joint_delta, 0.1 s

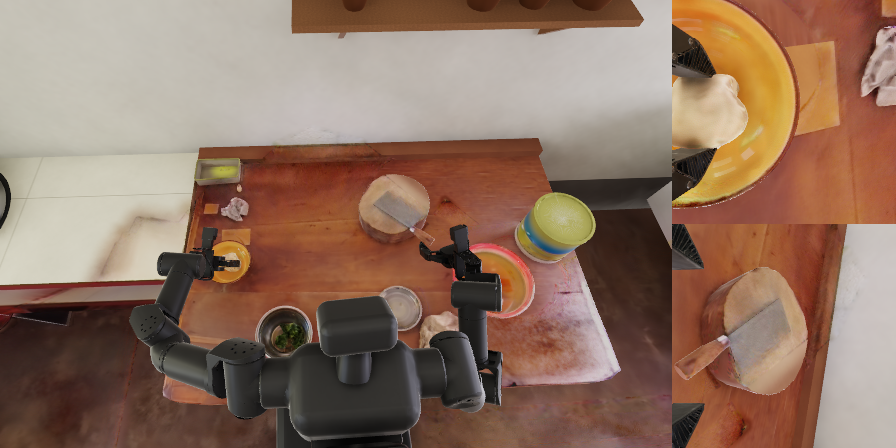R joints 4 -21 -20 -140 -2 78 37, 476 -328 279, 77 22 -59, 28 -96 2, 108. L joints -41 57 -52 -70 67 49 -11, 501 423 58, 38 -21 -90, -17 -97 16, 62. Camera -106 47 1472, 47 -3 -88, -4 -100 1

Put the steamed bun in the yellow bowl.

L501483492527485484490497
